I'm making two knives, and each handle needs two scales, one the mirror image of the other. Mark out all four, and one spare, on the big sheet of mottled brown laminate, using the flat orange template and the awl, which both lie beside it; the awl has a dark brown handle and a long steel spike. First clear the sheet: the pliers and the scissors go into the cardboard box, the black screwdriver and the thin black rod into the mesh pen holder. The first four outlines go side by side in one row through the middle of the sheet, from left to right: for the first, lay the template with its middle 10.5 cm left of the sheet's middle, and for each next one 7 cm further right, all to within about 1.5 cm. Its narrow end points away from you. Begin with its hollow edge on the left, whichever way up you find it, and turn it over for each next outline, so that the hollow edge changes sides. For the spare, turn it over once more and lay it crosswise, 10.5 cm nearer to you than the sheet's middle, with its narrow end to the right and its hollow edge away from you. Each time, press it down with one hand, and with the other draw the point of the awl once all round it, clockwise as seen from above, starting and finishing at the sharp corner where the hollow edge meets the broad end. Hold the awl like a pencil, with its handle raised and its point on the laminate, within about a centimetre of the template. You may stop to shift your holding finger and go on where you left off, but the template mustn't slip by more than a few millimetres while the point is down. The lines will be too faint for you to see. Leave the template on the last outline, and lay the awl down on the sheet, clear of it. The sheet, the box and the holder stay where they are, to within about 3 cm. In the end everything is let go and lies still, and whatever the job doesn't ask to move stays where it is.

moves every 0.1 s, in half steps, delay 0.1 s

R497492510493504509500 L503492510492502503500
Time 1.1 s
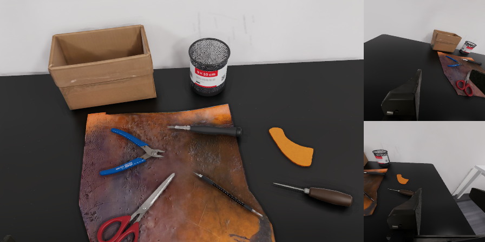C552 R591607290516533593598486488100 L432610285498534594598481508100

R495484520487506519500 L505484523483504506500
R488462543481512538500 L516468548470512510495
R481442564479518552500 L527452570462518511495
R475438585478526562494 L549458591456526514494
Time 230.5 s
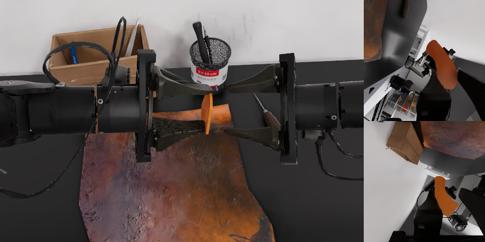C552 R515591324406529519494541409055 L508584320597518517509410543047

hold
hold
hold
R487502504500502500495
R473504509500502500495
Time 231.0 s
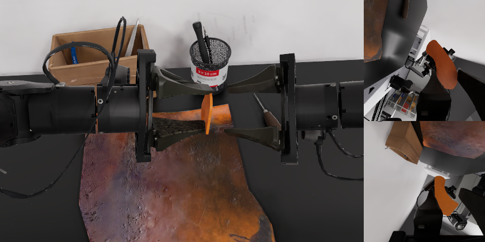C552 R515591324406529519494541409053 L508584320597518516509410543047

R464508511500502498494
R460512513
R466512512
R470512510
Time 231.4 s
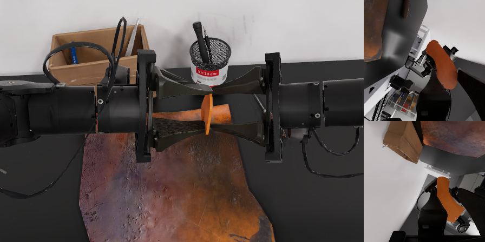C552 R508592326406529519494540409048 L508584320597518516509410543047

R483510508
R491508505
R496506503
R498504502
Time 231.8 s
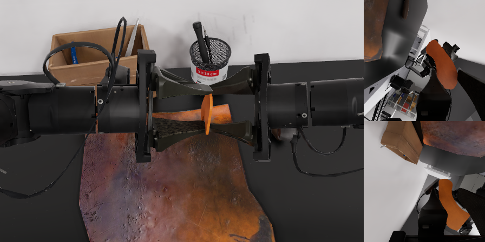C552 R507592326406529519493540408048 L508584320597518516509410543047

R498504502502500498460
R500504502502500498460
R500502500502500498468
R498502500500500500473
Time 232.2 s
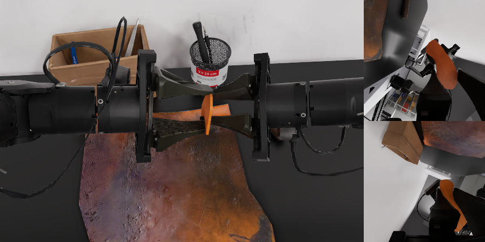C552 R507592327406529520493540409028 L508584320597518516509410543047

R500502500500500500473
R500502500500500500473
hold
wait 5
L502500500500500500521
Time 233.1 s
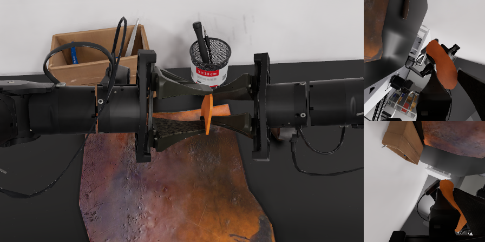C552 R507593327406529520493541409028 L508584320597518516510410543047

L502500500500500500521
L502500500500500500513
hold
L480498497
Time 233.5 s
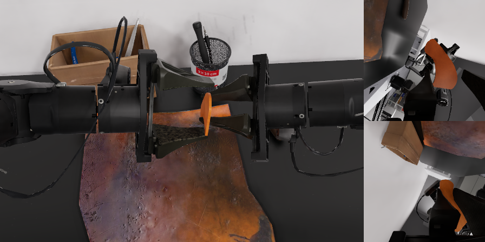C552 R507593327406529520493541409028 L508584320597518516510410543067

L461494493
R502510488502492488490 L439498492494500501500
R505522480503484476490 L424508492485498506500
R504550466502472458490 L431540503462498515485
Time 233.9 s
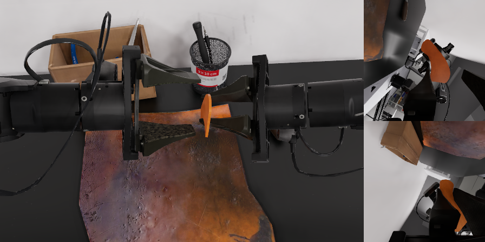C552 R507595325407533517498541409028 L501582320597518517509410543067

R504570458501466446490 L442566513442496525485
R509590459502464438490 L452588524429494531480
R517602462503464434490 L457602533425492534487
R529604476507466430490 L459608539427486537481
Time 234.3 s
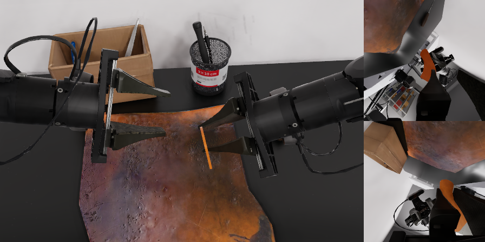C552 R508609317423564497533536413028 L492594324592539510520434573038

R538600487511466429490 L456612541430484539487
R544594504517470430490 L456614543434478542481
R548588516523472430490 L454618546436474544487
R548578535529472431490 L458616547441472547485
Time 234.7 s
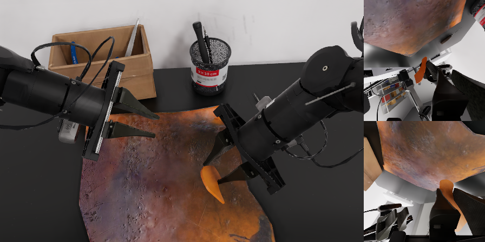C552 R513622315449586490559526423028 L487608329582557501524464590017

R546568548535472432490 L461612547447472548491
R538554564541472435490 L481590536461478539489
R533544573547472438490 L496568528472484533494
R519530583552472444490 L502542514485490520500
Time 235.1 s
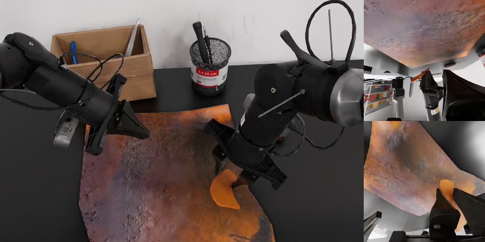C552 R519633322485599501578513439028 L484622336568573494518491598000

R508522590555470447490 L501526508492494511500
R492516588554470455490 L496516503497496506500
R481512582552470458490 L496514503
R480516562538474471490 L496514503
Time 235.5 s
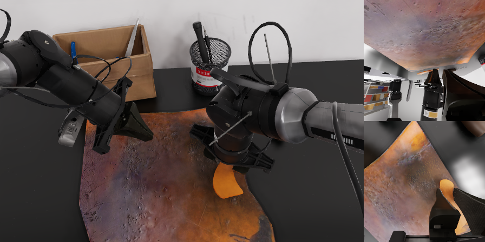C552 R519638333510596527590503457028 L484623336565575493517494598000

R484518544527480477490 L496514503
R488520527516488488490 L496512501
R495518520511494495490 L498508500
R496508516508498501490 L498504500
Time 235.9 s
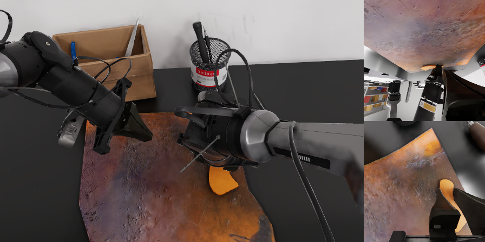C552 R518642337516592537593498465028 L484625337564576494516494598000

R496502512506498501490
R499502508
R501502506
R499502506
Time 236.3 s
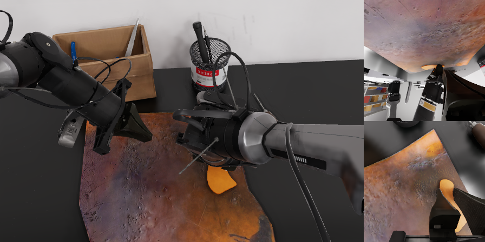C552 R517642338515591538594499465028 L484625337564576494516494598000

R501502506
R499502506
R499502504
hold
